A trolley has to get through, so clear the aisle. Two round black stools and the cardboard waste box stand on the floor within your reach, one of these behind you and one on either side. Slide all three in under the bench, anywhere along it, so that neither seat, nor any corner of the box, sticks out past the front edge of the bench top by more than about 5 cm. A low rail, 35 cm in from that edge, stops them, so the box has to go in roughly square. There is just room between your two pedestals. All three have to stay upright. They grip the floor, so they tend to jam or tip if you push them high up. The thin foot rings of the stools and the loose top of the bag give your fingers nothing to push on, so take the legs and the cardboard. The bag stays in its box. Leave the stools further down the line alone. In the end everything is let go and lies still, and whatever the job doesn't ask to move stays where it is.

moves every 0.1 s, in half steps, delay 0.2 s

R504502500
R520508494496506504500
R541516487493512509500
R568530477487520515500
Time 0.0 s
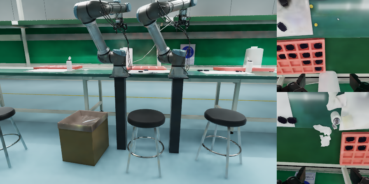C514 R616449691508587549401504510088 L457453710505588548401499512088

R596538465484528521500
R622550449480536528500
R643560429477544536500
R659566406477550544500
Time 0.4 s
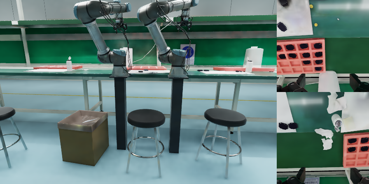C514 R621451689507589546401500516088 L457453710505588548401499512088

R670572383478556552500
R674574356478562558500
R672572332483568565500
R662570309487572571500
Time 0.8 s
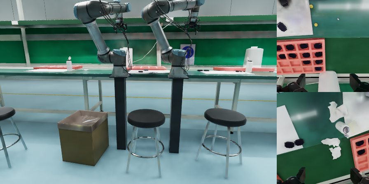C514 R638459681501593536407487534088 L457453710505588548401499512088

R620552344492556555500
R607548329498558558500
R594542314505562560500
R588540287511570567500
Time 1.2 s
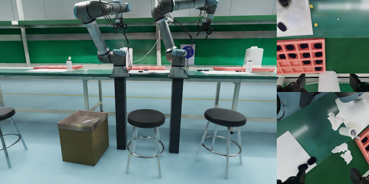C514 R660468659483593532429466562088 L457453710505588548401499512088

R578536261520578573500
R554526309516562557500
R539518300525564558500
R524512294531564558500
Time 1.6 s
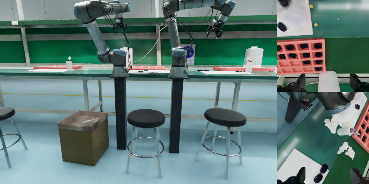C514 R671473635469585542460449576088 L457453710505588548401499512088

R511504273541572559500
R495498258549576558500
R479490253554578554500
R463482256558578550500
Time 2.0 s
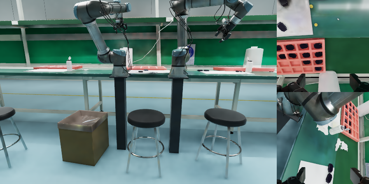C514 R675475611464571561496434575088 L457453710505588548401499512088

R450476263559576542500
R439472276561574535500
R428470291560570527500
R423470307558564522500
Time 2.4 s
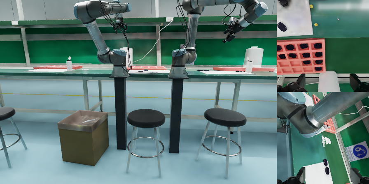C514 R672474582475547585533422553088 L457453710505588548401499512088

R421472328553558516500
R422474349547550510500
R428478373539542507500
R440482400530534504500
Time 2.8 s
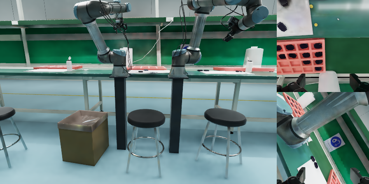C514 R664470558497523597552417522088 L457453710505588548401499512088

R454486427522524502500
R470492454514516501500
R482494473508508501500
R489498487504504502500
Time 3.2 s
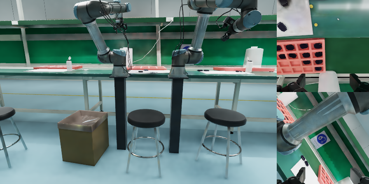C514 R656468545511510599556417502088 L457453710505588548401499512088

R493498492
R496500496
hold
hold
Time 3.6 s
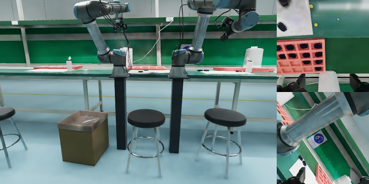C514 R655467543514507599556417498088 L457453710505588548401499512088

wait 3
R500502498500500498500
R497510488498500494500
R492524477497498488500
R485542459495496482500
R477562442492494477500
R468582424490492469500
R461602409485490461500
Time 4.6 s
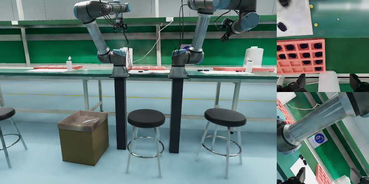C514 R654470540514508599553415499088 L457453710505588548401499512088

R452624393485488455500
R441644382482486449500
R430666373482484443500
R419686364479482439500
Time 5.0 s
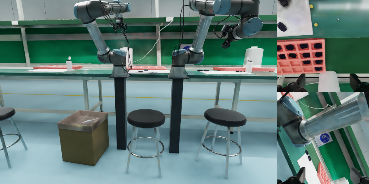C514 R649481530511511599540408506088 L457453710505588548401499512088

R409706359479478435500
R427664391484482449500
R419678390484480447500
R409696391484478443500
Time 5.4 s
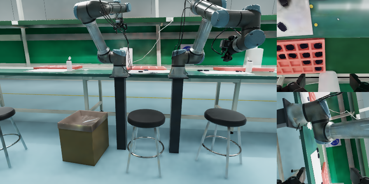C514 R640502514508517598516402515088 L457453710505588548401499512088

R393728382481474435500
R411686407484480447500
R400706405484476443500
R389726408485474441500
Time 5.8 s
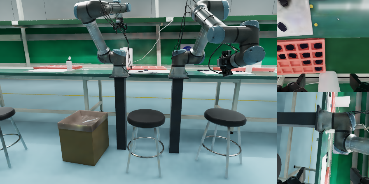C514 R631522502504521598494403522088 L457453710505588548401499512088

R410682429488478453500
R394712428488474447500
R382736431488470443500
R404692445489474455500
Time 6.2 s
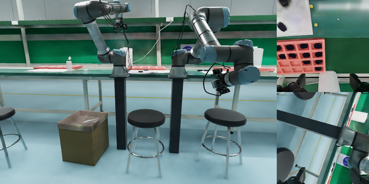C514 R619547491500527596469409526088 L457453710505588548401499512088

R390720448488470449500
R378742453490466445500
R401696465493474456500
R387722471492468450500
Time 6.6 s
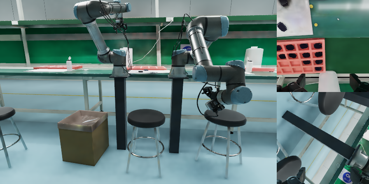C514 R605575482495533594445420525088 L457453710505588548401499512088

R378740481492466448500
R403694487495472458500
R391718496494468454500
R386732507496464450500
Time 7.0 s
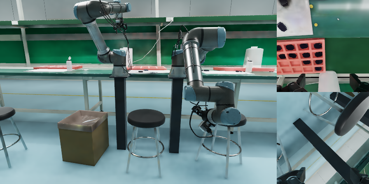C514 R592602478490538592427434519088 L457453710505588548401499512088

R408686509497470460500
R401704520497468458500
R396714532499464456500
R389734545500460452500
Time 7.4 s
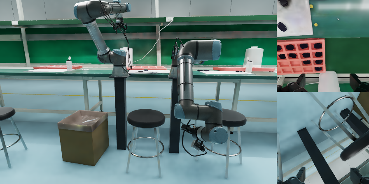C514 R579627478486542590414450510088 L457453710505588548401499512088

R413686539501468462500
R411688549501466462500
R416686557503466464500
R413694567503464462500
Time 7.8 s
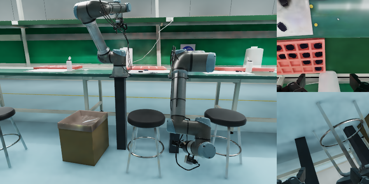C514 R567652482481545587406466497088 L457453710505588548401499512088

R416696577505464462500
R420688582507464461500
R430674586507466465500
R438656583508468467500
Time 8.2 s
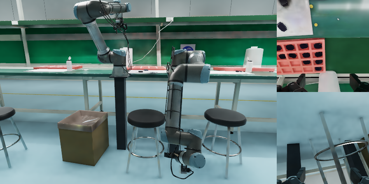C514 R557675490475548584403481483088 L457453710505588548401499512088

R448636580508472471500
R457616571506474475500
R467594563506480479500
R476572550505484486500
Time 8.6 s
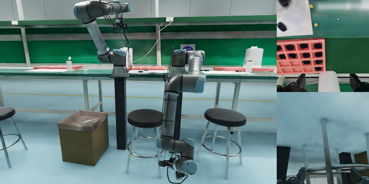C514 R549694500471549582405495469088 L457453710505588548401499512088

R483552535503488490500
R490532523502492494500
R495518512
R496510506
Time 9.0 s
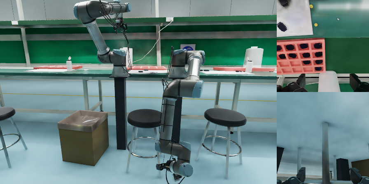C514 R545704506468549581407503462088 L457453710505588548401499512088

R498504504
hold
hold
hold
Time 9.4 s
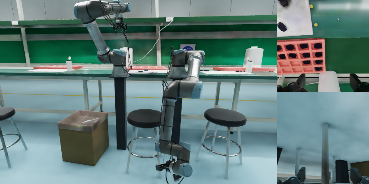C514 R545705507468549581408504461088 L457453710505588548401499512088

hold
hold
hold
hold
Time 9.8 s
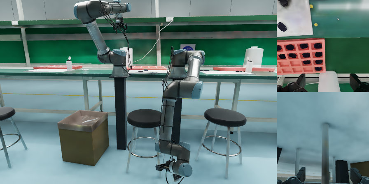C514 R545706507467549581408504461088 L457453710505588548401499512088

hold
L494502500
L474506502496498504500
L444512502493494511500
L408520501487490519500
L367528496480486526500
L328534485472482532500
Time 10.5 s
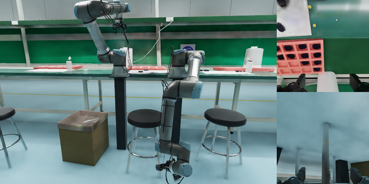C514 R545705508468549581408504461088 L454453710503588547401498511088

L291542470465480535500
L261546446457478535500
L239550418448478534500
L294538426458482523500
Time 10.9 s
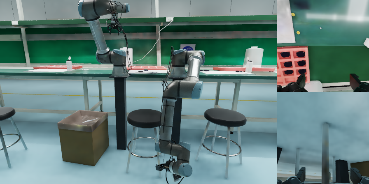C514 R545705507467549581408504461088 L436457709489592537401486505088

L284540398451482520500
L277542367445482514500
L323534387455486509500
L308536352446484504500
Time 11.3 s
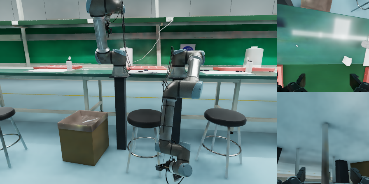C514 R545705507467549581408504461088 L408463700476595517403475501088

L305538316442484498500
L346530345454486496500
L339532308447484490500
L346532275444484480500
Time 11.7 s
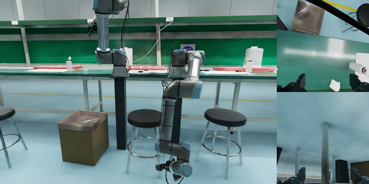C514 R545705507467549581408504461088 L384467683472596494404472500088

L380526315455486483500
L385526280452486474500
L397526257453484467500
L425520303464488471500
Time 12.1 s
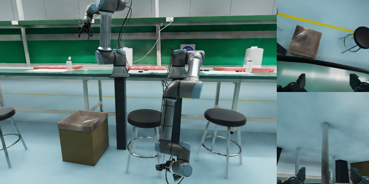C514 R545705507467549581408504461088 L366471660479594472403478499088

L435522278465486465500
L450520267467486458500
L463522250468484454500
L477520247472484450500
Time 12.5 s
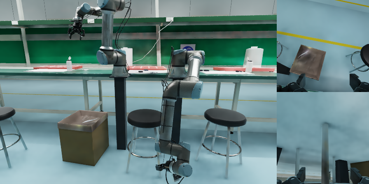C514 R545705507467549581408504461088 L356474634492589456401490496088

L492518262476484452500
L504514291483486455500
L511512331487488463500
L511508377492492473500
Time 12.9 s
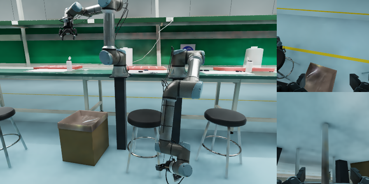C514 R545705507468549581408504461088 L352476604512583445401508490088

L508504421497494482500
L505502456497496490500
L502500478500498494500
L501500490
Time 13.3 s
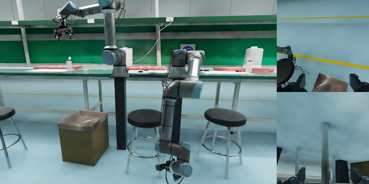C514 R545705507468549581408504461088 L353477588525578443403520485088

L500500494
hold
hold
hold
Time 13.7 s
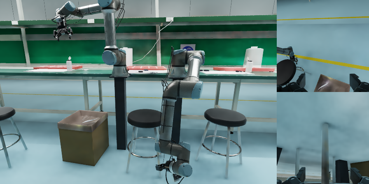C514 R545705507468549581408504461088 L353477586527577443404522485088

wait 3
L498504502
L490514501504500496500
L476530500507498491500
L460552499513498483500
L441576494518496477500
L425604490526496472500
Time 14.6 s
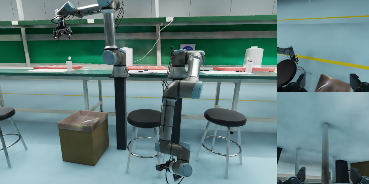C514 R545705507468549581408504461088 L352479586528578444404524485088

L410634481534494467500
L397666470541494465500
L390698456549494462500
L387732438555492462500
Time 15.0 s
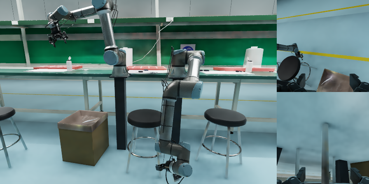C514 R545705507468549581408504461088 L345488585536579450407534486088

L414688448546494472500
L417714434550494474500
L424744420556492476500
L441700432547494482500
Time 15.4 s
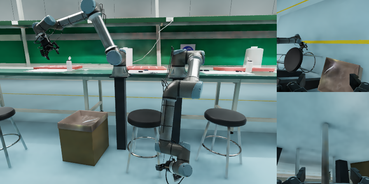C514 R545705507468549581408504461088 L331514579551580469415552493088

L445740414555492484500
L458776399561490487500
L470728416549492490500
L484770401558490494500
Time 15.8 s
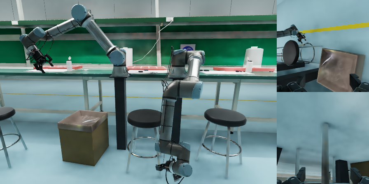C514 R545705507468549581408504461088 L323540570559580488420560502088

L494702426544492497500
L509748411552492500500
L511690433540494501500
L528744416551490506500
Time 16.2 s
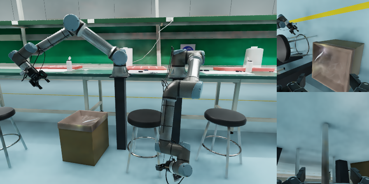C514 R545705507468549581408504461088 L320567560562578506422561512088

L525688436538492505500
L548742422549490510500
L542688443537492509500
L565738433545488515500
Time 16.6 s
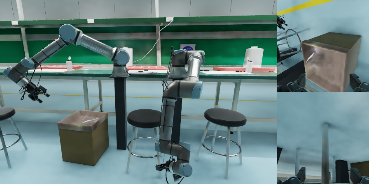C514 R545705507468549581408504461088 L322596550560576524420557522088

L593778431552486520500
L580730444544488519500
L604758446548486524500
L581688464534490519500
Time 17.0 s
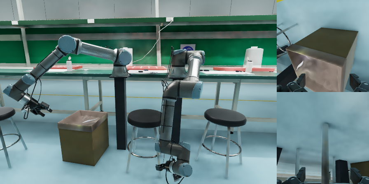C514 R545705507468549581408504461088 L328619542556573538417549527088

L602714468538488523500
L623734477540484529500
L603690484532488524500
L620702493534486527500
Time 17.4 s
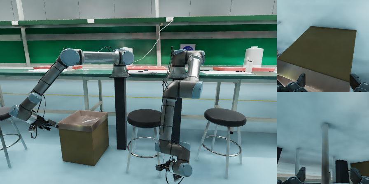C514 R545705507468549581408504461088 L339647536548570554412536530088

L627700502532484530500
L635702512533484534500
L634692520529484534500
L622668525525484532500
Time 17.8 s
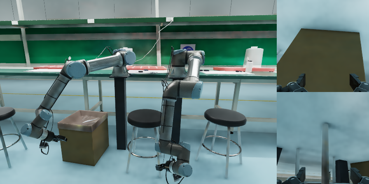C514 R545705507468549581408504461088 L354675534535565568407520529088

L602636526520488527500
L576598522513490519500
L547562516509494511500
L527536510505496508500
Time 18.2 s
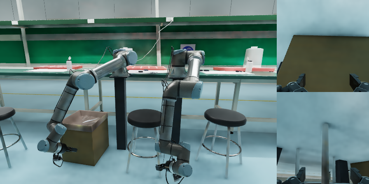C514 R545705507468549581408504461088 L369696537522561576403505525088

L515518507
L506508504
L502504502
L502502504
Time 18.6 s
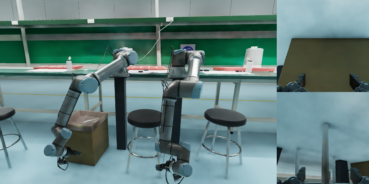C514 R545705507468549581408504461088 L374702538518559578403500523088

hold
hold
hold
hold
